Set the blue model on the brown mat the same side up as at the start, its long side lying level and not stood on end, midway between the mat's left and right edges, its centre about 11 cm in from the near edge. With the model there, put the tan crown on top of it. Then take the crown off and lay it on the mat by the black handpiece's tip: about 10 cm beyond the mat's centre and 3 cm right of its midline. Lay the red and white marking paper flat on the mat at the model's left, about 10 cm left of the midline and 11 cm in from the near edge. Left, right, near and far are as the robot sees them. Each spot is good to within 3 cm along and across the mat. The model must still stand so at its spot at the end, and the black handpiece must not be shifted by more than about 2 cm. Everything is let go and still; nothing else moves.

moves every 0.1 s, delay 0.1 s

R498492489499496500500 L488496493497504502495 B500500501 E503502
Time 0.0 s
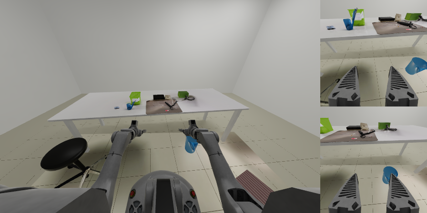C530 R564660408498563578600500502119e556604258 L452661406501564577600501498119e436602259 E500530

R496483478498493500500 L476490486494507503495
R496482471498491499500 L467486483493508505500
R496490479498494499500 L476489490496505504500
R496490479498494499500 L475490490496505503493
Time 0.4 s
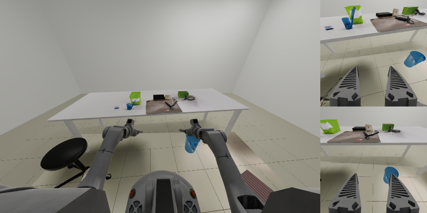C530 R563653400492564576599499511119e562605254 L442657400505570571599505488114e426599260 E500530

R492484475498491500500 L474489485494508503493
R494482471498490500500 L465486484494508505500
R499489479498494499500 L474489489496505504500
R501488480498495499500 L475490489495505504493
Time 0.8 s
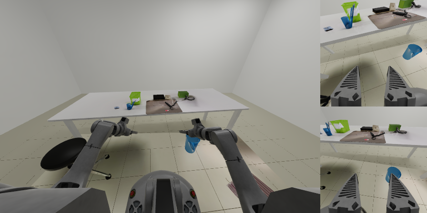C530 R560646391484566574597499522119e570605250 L433654394509575565597508478106e413592261 E500530

R496483475498493500500 L473488485494508504493
R498481472498492499500 L467485484494509505500
R499488480498494499500 L475490489496505504500
R500488480498494499500 L475491489495505504494
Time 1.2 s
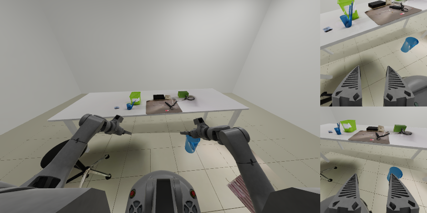C530 R559640382477568570595499532119e578605248 L423649389511580559594511468099e401581262 E500530

R497483475498492500500 L475490484493508504494
R498481472498491499500 L464486483493508505500
R499488480498494499500 L474489489496505504500
R501489480498495498500e549481499 L474489490496505504493
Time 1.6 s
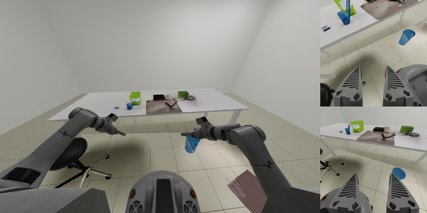C530 R556633373469568566591501542119e589601246 L413645383512586550590512458093e391569262 E500530

R503484476498493497500e551476499 L475490485494508504493
R504479472498491497500e549474497 L465485485494508505500
R504486482499494497500 L475489490496505503500
R503496494 L475489490496506504493e489466500
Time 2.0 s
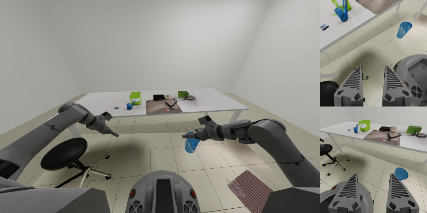C530 R555626364464571561586500551119e603595245 L404641377513590542585512448085e385556262 E500530

R501500498 L474489485494508504493e489461501
Re514490498 L463482486494508505500
Re517488498 L474486491496505503500
R506500502 L474486492497505504494
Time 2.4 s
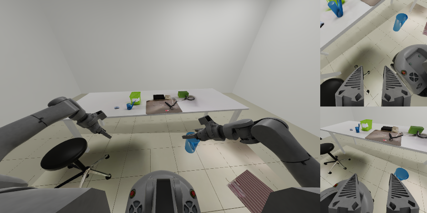C530 R555626363464571560586500551119e607592245 L395638370513593533578511439078e382544263 E500530

R503500501 L471487487495508505494
R504500502 L465484486494508505500
R502499501e517486498 L474486493497505504500
Re521482497 L475485493497505504493
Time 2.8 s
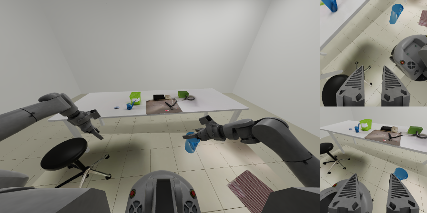C530 R555626363464571560586500551119e609591245 L385633365511596525571510430072e381536263 E500530

R504501501 L471487486494508504493
R499501499 L466483487495508505500
L477486494497505503500
Re520481497 L477488491496505503493
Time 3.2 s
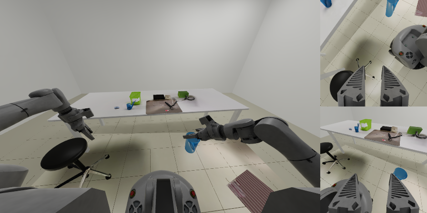C530 R556626364465571561586499551119e614587244 L375631358508599515563506423064e381530265 E500530

Re522477497 L472482490496508503493
R503503499 L467469497498508504500
R499502498 L476468505501505503500
R498501499 L478468505501505502494e501469505
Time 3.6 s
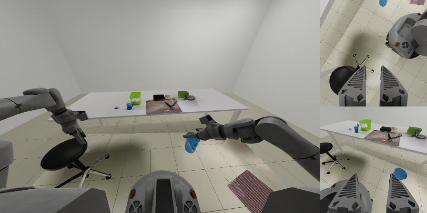C530 R556626364465571561586499551119e618582244 L366631350505600504556501417057e381521268 E500530

R499501499e515482498 L479469506501505502493
Re517480498 L482471508502505502500
R502501500 L485472511502505502500
L490475513503503501500
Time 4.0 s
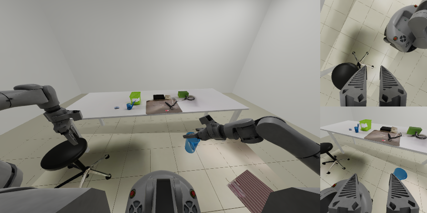C530 R556626364465571561586499551119e621579243 L358626346502600500550499414050e382514270 E500530

L494482511502502500500
Re509488499 L495491503501502500500
Re509488499 L496492503501502501500
R502501501 L496496499
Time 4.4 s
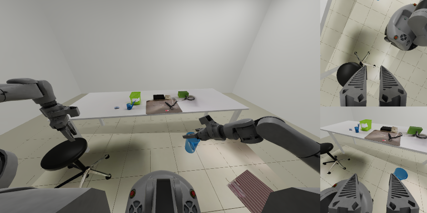C530 R556626364464571561586499551119e622577243 L356622348501600501548500412050e383510271 E500530

L495496499499502501500
L494496499e504492507
L497494503
L499492506
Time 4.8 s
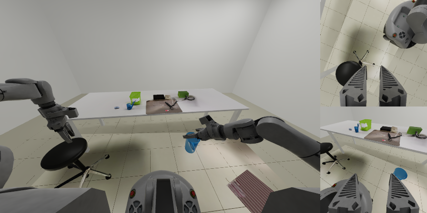C530 R556626364464571561586500551119e623576243 L354621347500600499547499412050e384508272 E500530

L501497503
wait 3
B505499501
B510499501
B515499500
B519499500
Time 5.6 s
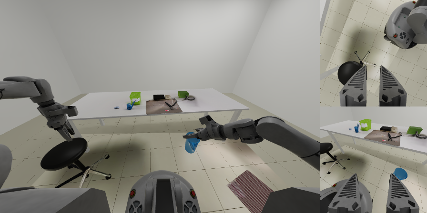C530 R556626364464571561586500551119e623576244 L354620348500600500547500412050e384507273 E500530

B521498500
B522498500
B522498500
B522498500
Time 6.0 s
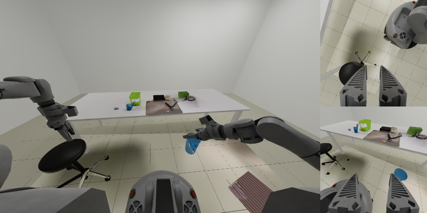C530 R554628371464571561586500551119e621578251 L352622355500600500546500411050e382509280 E500530

B522498500
B522497500
B522497500
B523497500
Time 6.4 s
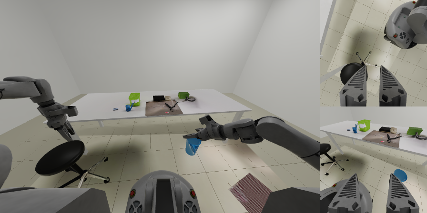C531 R554627369464571561586500551119e621577248 L353621353500600500547500412050e382508277 E500530

B523497500
B523498500
B523498500
B522498500
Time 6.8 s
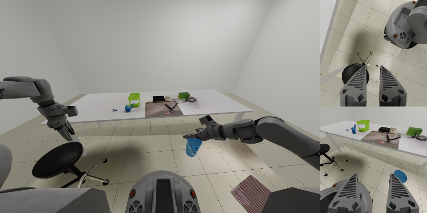C530 R558624371464571560586500551119e626574251 L356618354500600500547500412050e386505278 E500530

B522498500
B522498500
B522497500
B523497500
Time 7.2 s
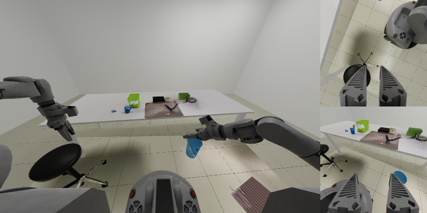C530 R558630371465571561586500551119e625579251 L356624356500600500546500411050e385511280 E500530

B523497500
B523498500
B523498500
B522498500
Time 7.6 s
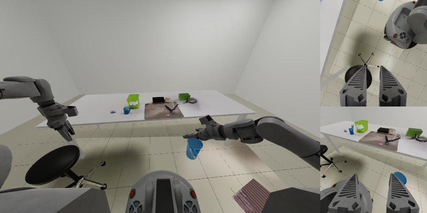C530 R551623372465571561587500550119e617573250 L349617358500600500546500411050e378504282 E500530

B522498500
B522497500
B522497500
B523497500
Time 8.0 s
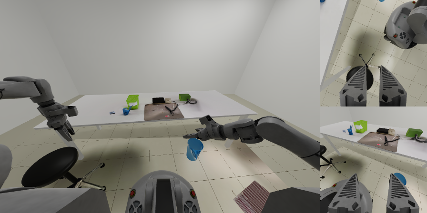C530 R555626371465571561587500550119e621576250 L354620357501600500546500411050e382507281 E500530

B523498500
B523498500
B523498500
B522498500
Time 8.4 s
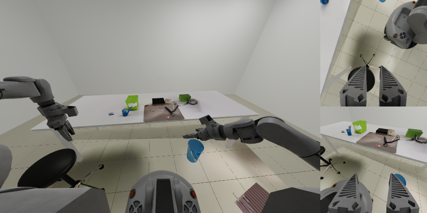C530 R556622367465571561586500551119e623571246 L354616352500600500546500411050e383503276 E500530

B522497500
B522497500
B522497500
B523497500
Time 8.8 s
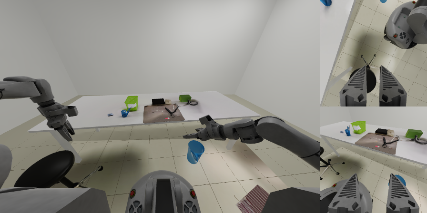C530 R555626370464571561586500551119e623576250 L354620353501600500547500412050e384507277 E500530

B523498500
B523498500
B523498500
B523498500
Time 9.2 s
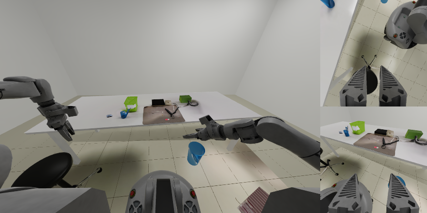C530 R555627371465571561587500550119e620577250 L353621358501600500545500411050e381508282 E500530

B522497500
B522497501
B522497500
B522498500
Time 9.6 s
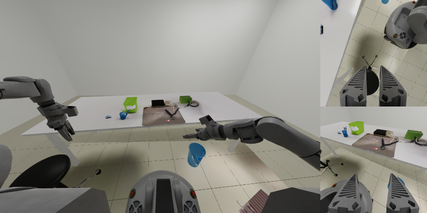C530 R550623372465571561586500550119e616573251 L349617357501600500546500411050e377504281 E500530

B523498500
B523498500
B523498500
B523497500
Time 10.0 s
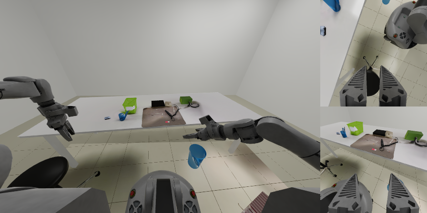C530 R555628369465571561586500551119e622578249 L353622354501600500546500411050e383509278 E500530

B522497500
B522497500
B522498500
B522498500
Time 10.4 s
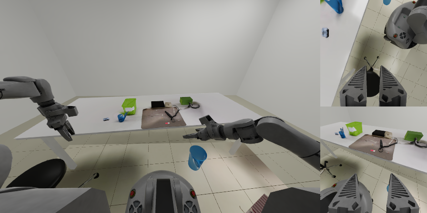C530 R558627367464571561586500551119e625577247 L356621351501600500547500412050e386508275 E500530

B523498500
B523498500
B523497500
B523497500
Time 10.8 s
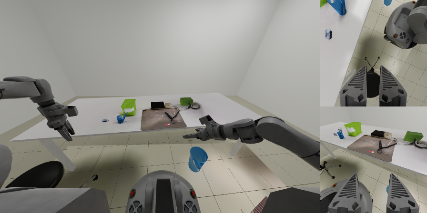C529 R556624370465571561586500550119e623573250 L354618356501600500546500411050e383505280 E500530

B522497500
B522498500
B522498500
B522498500
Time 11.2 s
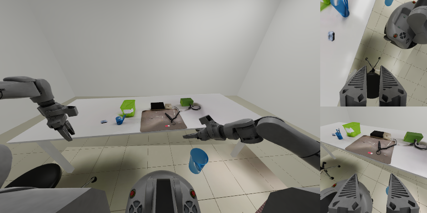C530 R556624372464571561586500551119e623573252 L355618355501600500547500412050e384505280 E500530

B523498500
B523497500
B523497500
B523497500
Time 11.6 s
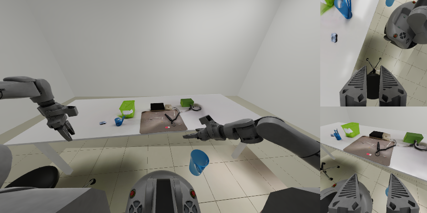C530 R555626368466571562587500549119e620575246 L353620357501600500544500410050e381507281 E500530

B522498500
B522498500
B522498500
B522498500
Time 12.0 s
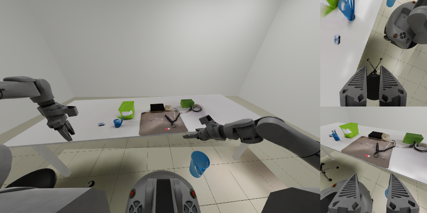C530 R554625370465571561586500551119e620575250 L352619355501600500546500411050e381506279 E500530

B523497500
B523497500
B523497500
B523498500
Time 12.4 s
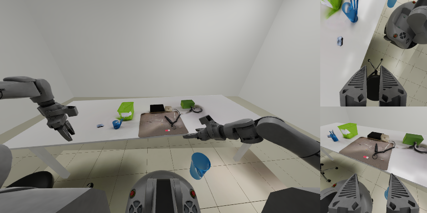C530 R555625372465571561586500551119e622574251 L354619356501600500546500411050e383506281 E500530

B522498500
B522498500
B522498500
B522497500
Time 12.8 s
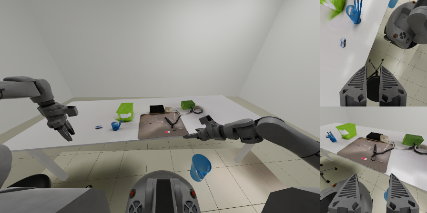C530 R555628366464571561586500551119e622578245 L353622350501600500546500411050e382509275 E500530

B523497500
B523497500
B523498500
B523498500
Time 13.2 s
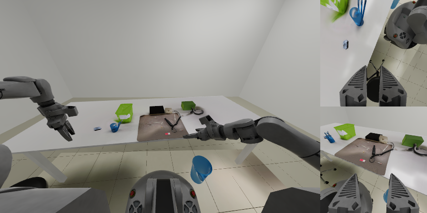C530 R556624374465571561586500550119e622573254 L354618359501600500546500411050e383505284 E500530

B523498500
B522498500
B522497500
B522497500
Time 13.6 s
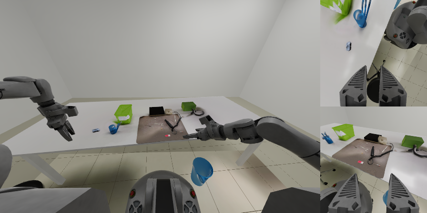C531 R555628364464571560586500552119e623578244 L354622346501600500547500412050e383509271 E500530

B522497500
B523497500
B523498500
B523498500
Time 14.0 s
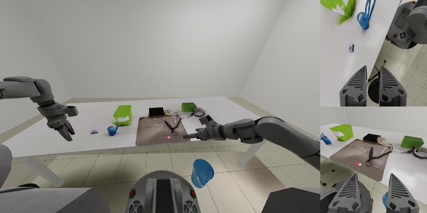C530 R555626371464571561586500551119e621576251 L353620356501600500546500411050e382507280 E500530

B523498500
B523498500
B522498500
B522497500
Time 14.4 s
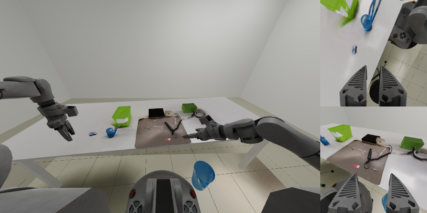C530 R558624375465571561587500550119e623574253 L356618361501600500545500411050e384505285 E500530

B522497500
B522497500
B523497500
B523498500
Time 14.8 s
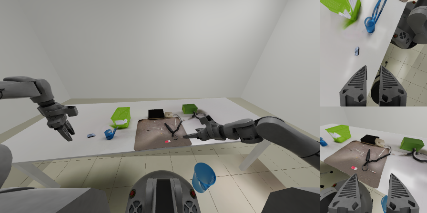C530 R555626371465571561586500550119e621576250 L353620356501600500546500411050e382507281 E500530

B523498500
B523498500
B523498500
B522498500
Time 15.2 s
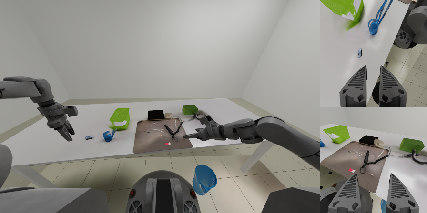C530 R554625364465571561586500551119e621575244 L353619349501600500546500411050e382506273 E500530

B522497500
B522497500
B522497500
B523498500
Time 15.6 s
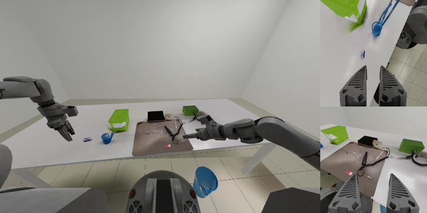C531 R556628369465571561586500551119e622578248 L354622353501600500546500411050e383509278 E500530

B523498500
B523498500
B523498500
B522497501
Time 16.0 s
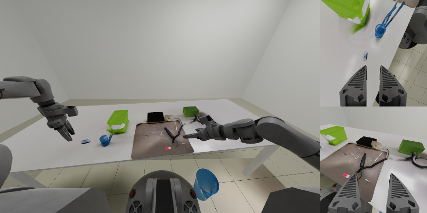C530 R554627370465571561587500550119e620577248 L353621356501600500545500411050e381508280 E500530

B522497501
B522497500
B522498500
B523498500
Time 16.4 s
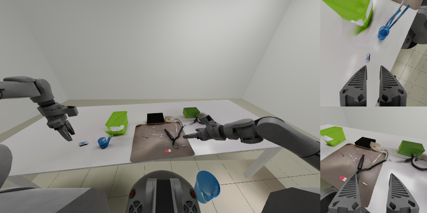C530 R557627371465571561586500550119e624577250 L356621356501600500546500411050e385508281 E500530

B523498500
B523498500
B522497500
B522497500
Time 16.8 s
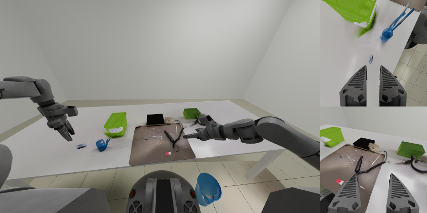C530 R557627366464571561586500551119e625577245 L356621349501600500547500412050e385508274 E500530

B522497500
B522498500
B518498500
B513498500
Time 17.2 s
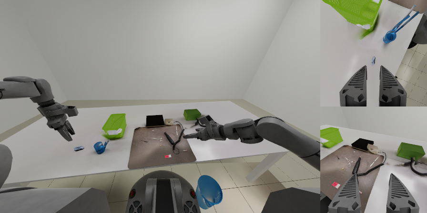C531 R557625369465571561586500551119e624574247 L356619354501600500546500411050e385506278 E500530

B508499500
hold
hold
hold
